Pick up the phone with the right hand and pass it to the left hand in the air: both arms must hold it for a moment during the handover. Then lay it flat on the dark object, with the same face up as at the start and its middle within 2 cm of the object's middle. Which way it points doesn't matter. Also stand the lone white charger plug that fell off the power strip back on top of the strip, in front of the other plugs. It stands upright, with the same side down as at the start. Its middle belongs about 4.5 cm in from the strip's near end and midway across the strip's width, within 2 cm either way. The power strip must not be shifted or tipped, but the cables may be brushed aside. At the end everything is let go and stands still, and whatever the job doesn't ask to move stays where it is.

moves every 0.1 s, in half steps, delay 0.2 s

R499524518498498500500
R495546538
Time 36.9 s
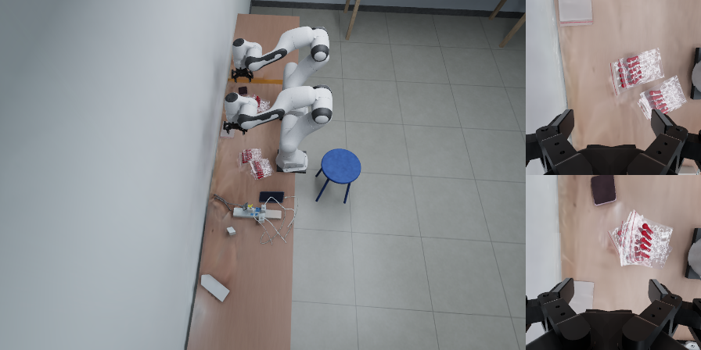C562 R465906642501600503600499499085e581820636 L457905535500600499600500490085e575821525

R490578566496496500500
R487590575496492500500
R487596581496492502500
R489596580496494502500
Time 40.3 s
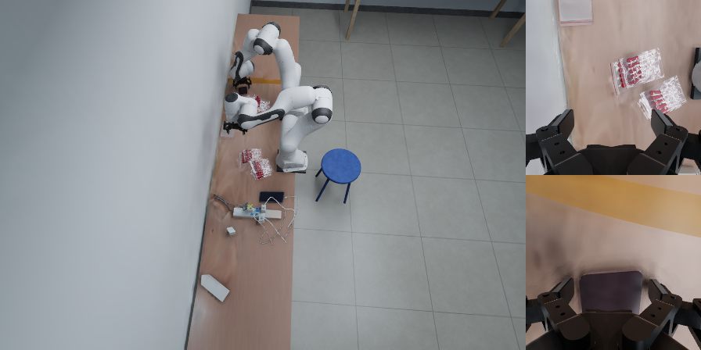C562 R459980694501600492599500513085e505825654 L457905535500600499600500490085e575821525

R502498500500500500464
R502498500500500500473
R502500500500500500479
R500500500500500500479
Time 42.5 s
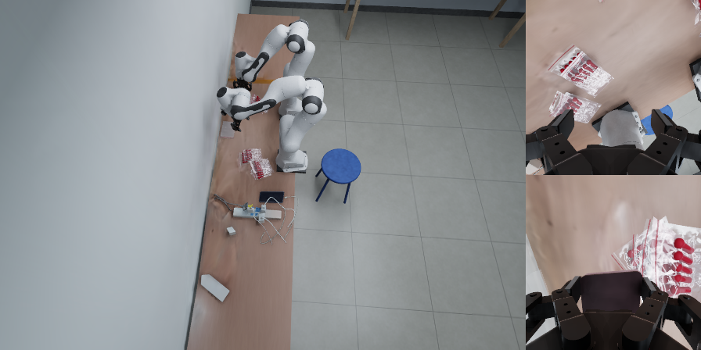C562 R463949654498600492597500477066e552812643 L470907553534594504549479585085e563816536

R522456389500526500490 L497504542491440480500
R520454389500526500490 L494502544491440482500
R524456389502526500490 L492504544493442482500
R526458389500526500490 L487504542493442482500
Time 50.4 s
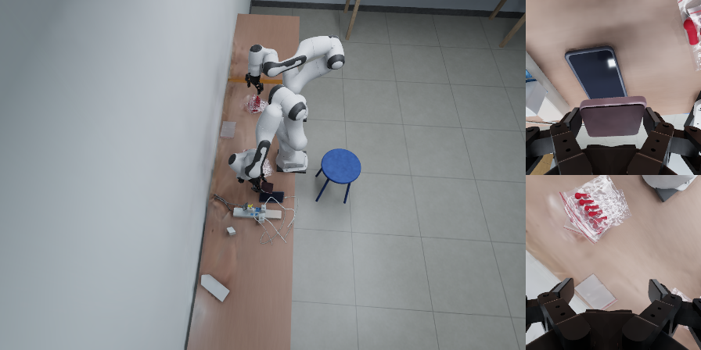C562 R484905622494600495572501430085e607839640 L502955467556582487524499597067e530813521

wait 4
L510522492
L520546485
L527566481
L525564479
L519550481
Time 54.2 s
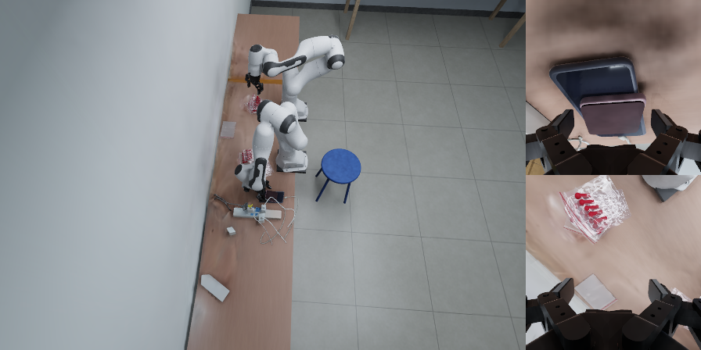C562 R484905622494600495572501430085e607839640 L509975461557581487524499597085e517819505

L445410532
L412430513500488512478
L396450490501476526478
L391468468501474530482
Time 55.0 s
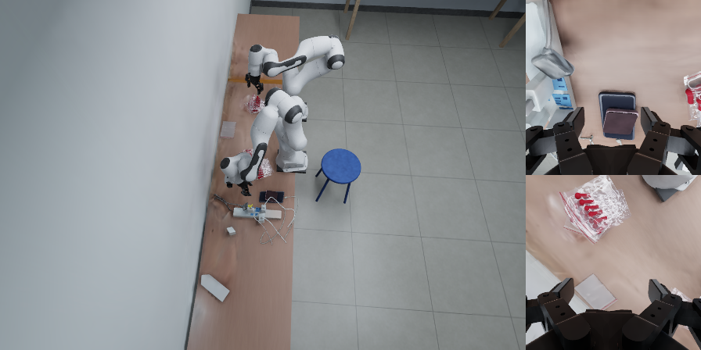C562 R484905622494600495572501430085e607839640 L477952459537593495504504600063e524814516

L429506404501482522500
L444518398501484518500
L454520392503488518500
L468524387503488516500
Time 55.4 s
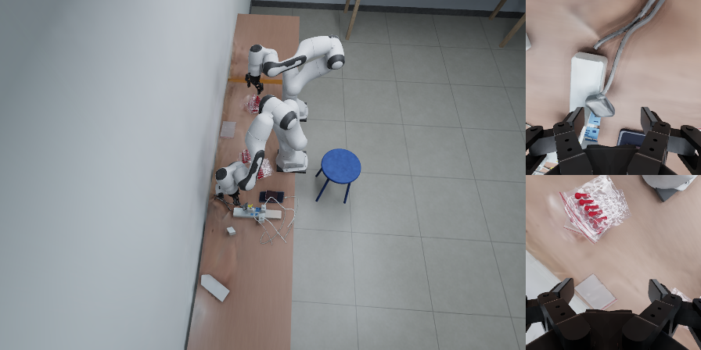C562 R484905622494600495572501430085e607839640 L460952441520598499487504599063e517818507

L472526387500488514500
L472528389500490514500
L470528389500490514500
L475522407500490512500
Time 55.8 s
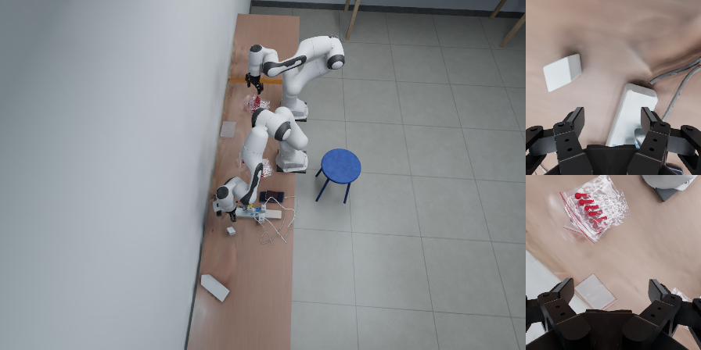C562 R484905622494600495572501430085e607839640 L454957417509600501477501597063e508826494

L479516427500494510500
L485506470
L494500492
L498498506
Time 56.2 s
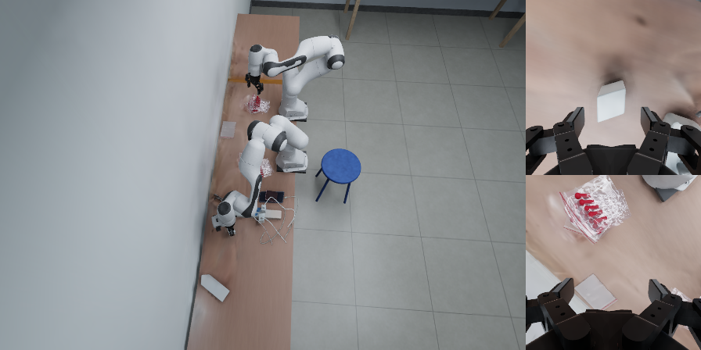C562 R484905622494600495572501430085e607839640 L450961400501600500472500596063e504834484

L498498504
hold
hold
hold
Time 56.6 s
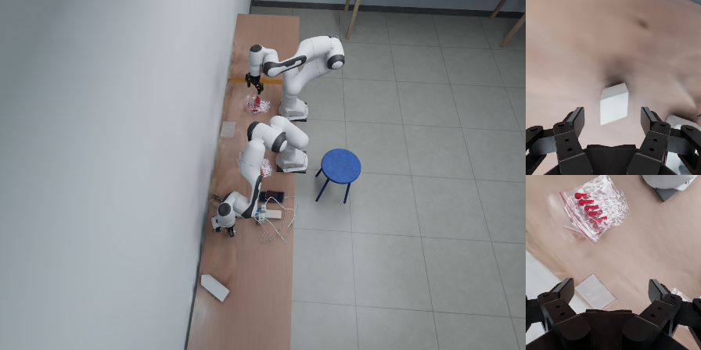C562 R484905622494600495572501430085e607839640 L450962399500600501472499596063e504835483

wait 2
L500520502500502500500
L500542502500506500500
L500552498
L498544496
L496522496
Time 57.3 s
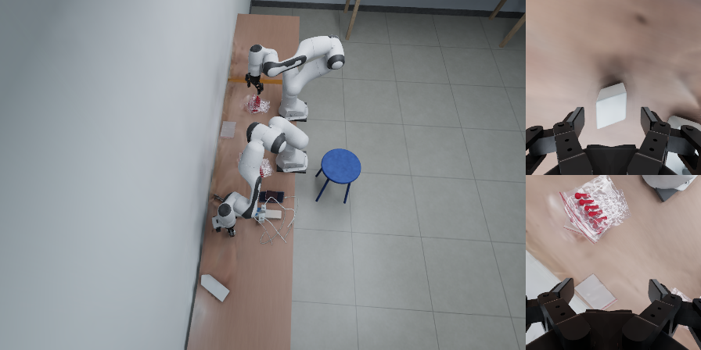C562 R484905622494600495572501430085e607839640 L450967400501600501474499597063e503837482

L496514498
L498510498
L498506496
L498502496
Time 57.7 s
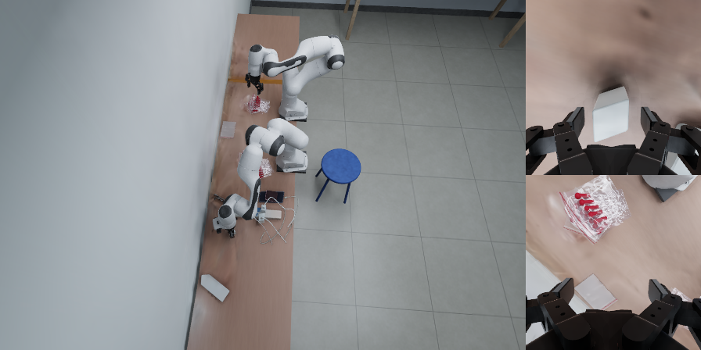C562 R484905622494600495572501430085e607839640 L450971400501600501474499597063e501839481

hold
hold
hold
hold
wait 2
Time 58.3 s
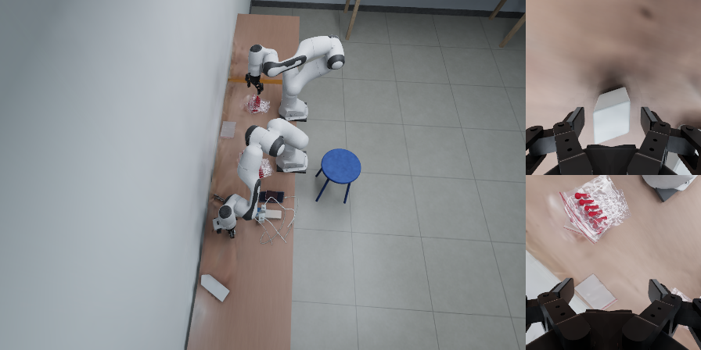C562 R484905622494600495572501430085e607839640 L450972400501600501474499597063e501840480

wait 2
L500500500500500500460
L500500500500500500460
L500500500500500500461
L500500500500500500471
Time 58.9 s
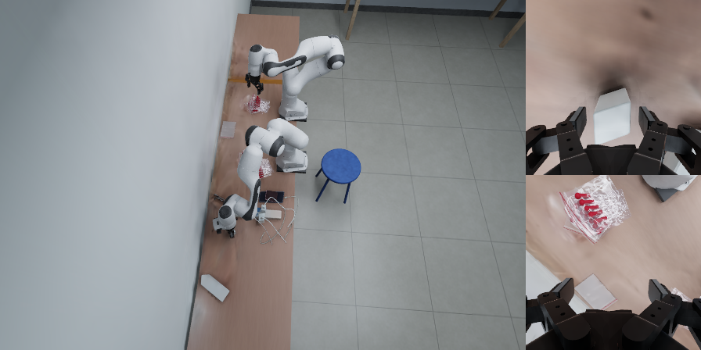C562 R484905622494600495572501430085e607839640 L450972400501600501474499597054e501840480

L500500500500500500481
L500500500500500500486
L500500500500500500486
L500500500500500500486
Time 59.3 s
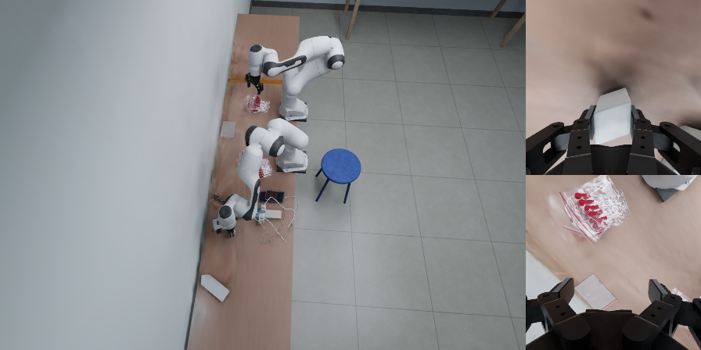C562 R484905622494600495572501430085e607839640 L450972400500600501474499597034e501839481

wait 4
L508468504
L516438507500502500490
L545402520502506498490
L567394532502510498490
L579396535500510498490
L577396535498510500490
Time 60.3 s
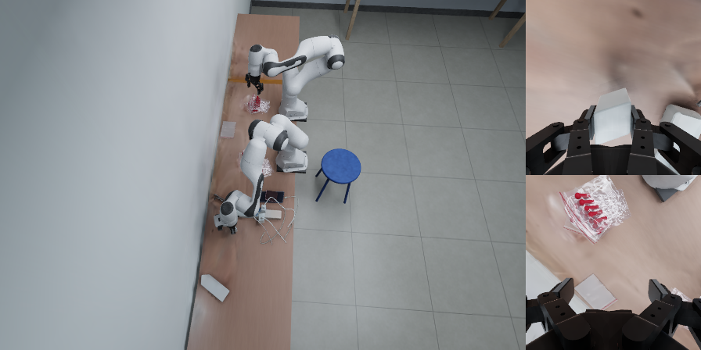C562 R484905622494600495572501430085e607839640 L455958402501600501477499597034e507831487

L577400539500510500490
L583404541500510500490
L598422543500512498490
L606436548500514498490
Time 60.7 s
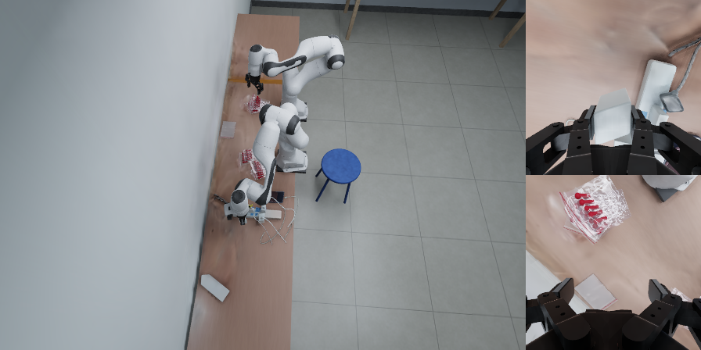C562 R484905622494600495572501430085e607839640 L471936408500600501485499599034e522819502

L614468554502516500490
L618490554500518500490
L620516554500518500490
L616526552498518500490
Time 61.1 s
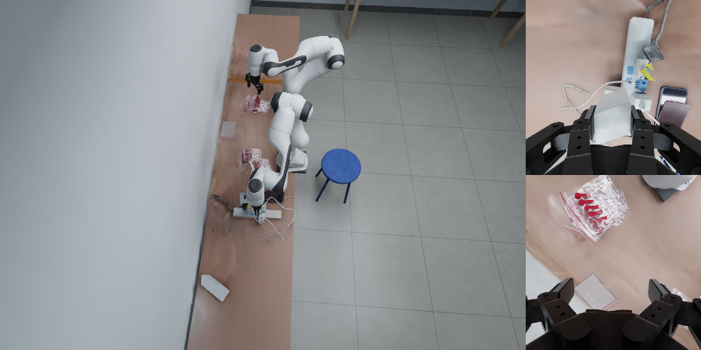C562 R484905622494600495572501430085e607839640 L493925418501600501496499600034e536813517

L587566539498512500490
L559598528
L522608513
L508590502
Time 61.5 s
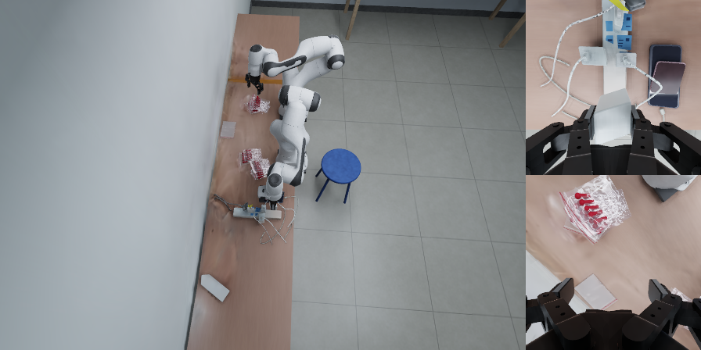C562 R484905622494600495572501430085e607839640 L515935427501600501506499600034e545812526

L500540496
L498510500
L498492502
L500496504
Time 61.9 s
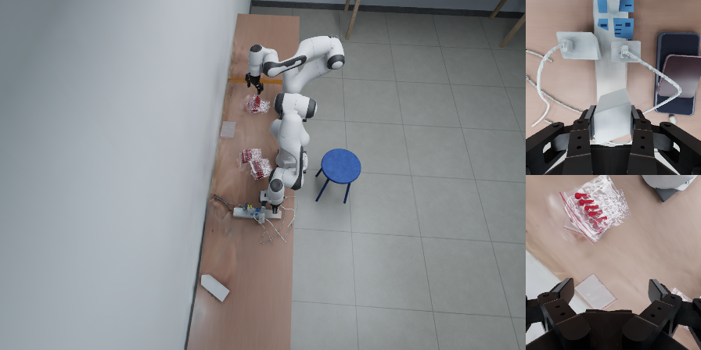C562 R484905622494600495572501430085e607839640 L517950428502600501507499600034e539813516

hold
hold
hold
hold
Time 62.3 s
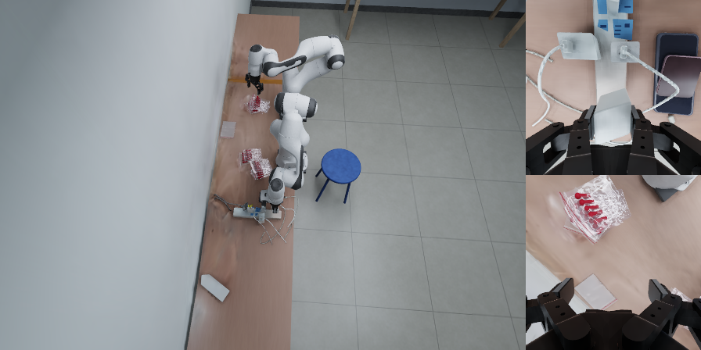C562 R484905622494600495572501430085e607839640 L517949428502600501507499600034e540813517

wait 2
L500520500
L500540498
L500554496
L498548494
L498534496
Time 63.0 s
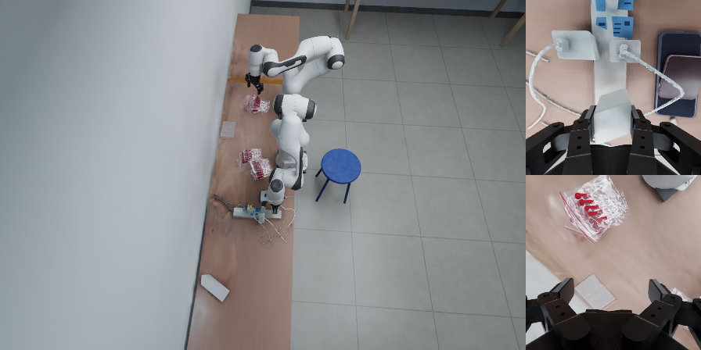C562 R484905622494600495572501430085e607839640 L517954429502600501507499600034e538813514

L500528496
L500522496
L498518498
L498508498
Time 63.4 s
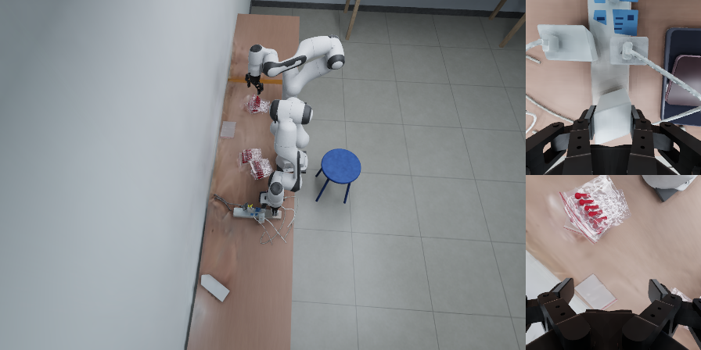C562 R484905622494600495572501430085e607839640 L517961428502600501507499600034e534815507

L500504498
hold
hold
L500502498500500500522
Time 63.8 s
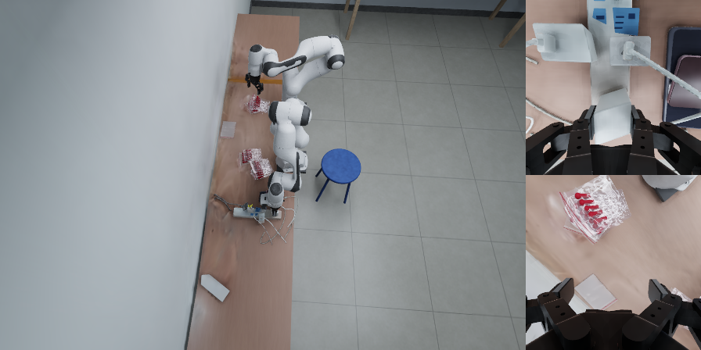C562 R484905622494600495572501430085e607839640 L517963428501600501507499600034e532815505

L500502498500500502522
L500502498500500500522
L500502500500500500513
hold
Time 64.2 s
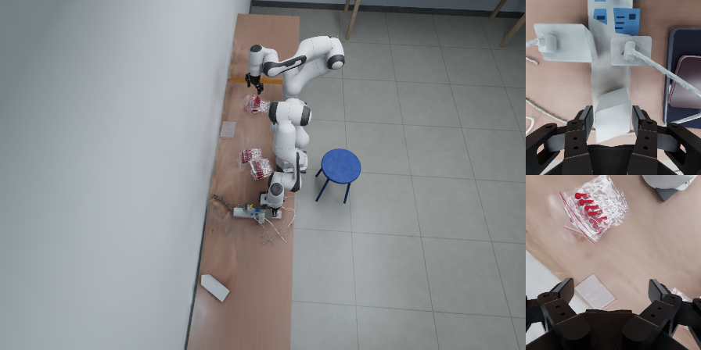C562 R484905622494600495572501430085e607839640 L517963428501600500507499600049e532815505

hold
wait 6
L500468500
L500436500
L502402502
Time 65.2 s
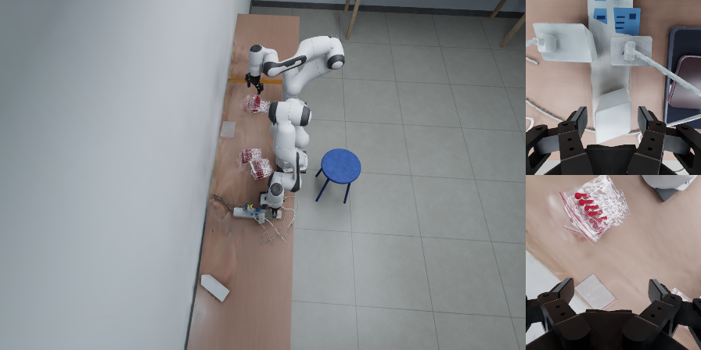C562 R484905622494600495572501430085e607839640 L517963428501600500507500600057e533815507

L504398502
L504412502502500498528
L502422502502500498528
L502458502502500498525
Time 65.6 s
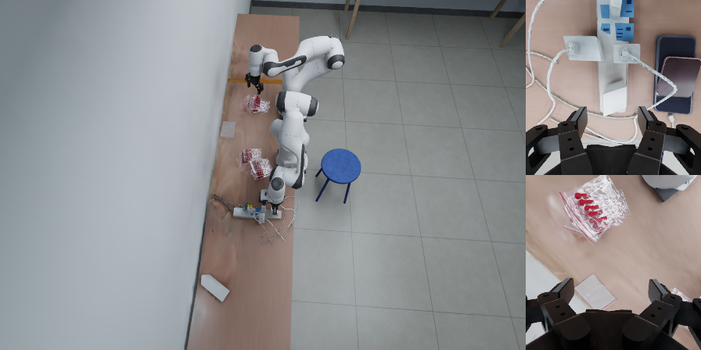C562 R484905622494600495572501430085e607839640 L517944428500600500507500600059e542812520

L502488502502500498515
L502508502500500498506
hold
hold
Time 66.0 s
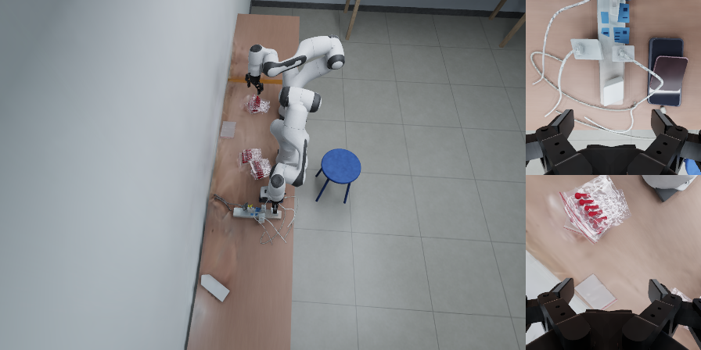C562 R484905622494600495572501430085e607839640 L517937428501600501507499600085e546812526

L504498502
hold
hold
hold
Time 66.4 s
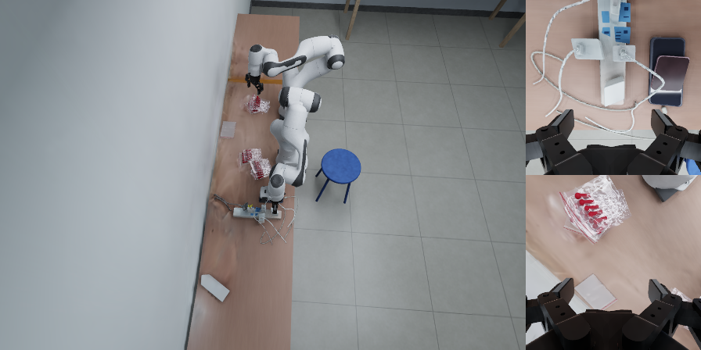C562 R484905622494600495572501430085e607839640 L517937428501600500507499600085e546812526

hold
hold
hold
hold
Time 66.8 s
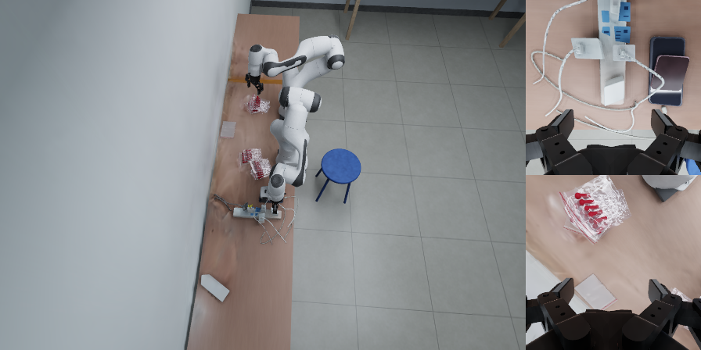C562 R484905622494600495572501430085e607839640 L517937428501600500507500600085e546812526

hold
hold
hold
hold
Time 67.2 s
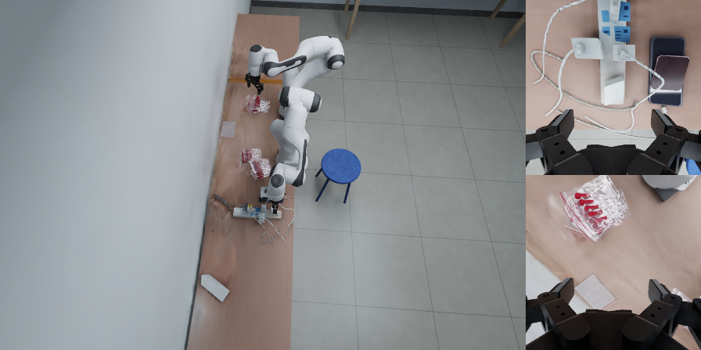C562 R484905622494600495572501430085e607839640 L517937428501600500507500600085e546812526

hold
hold
hold
hold
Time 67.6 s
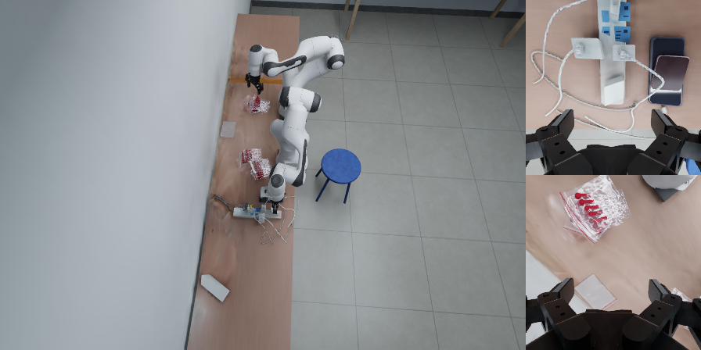C562 R484905622494600495572501430085e607839640 L517937428501600500507499600085e546812526

done
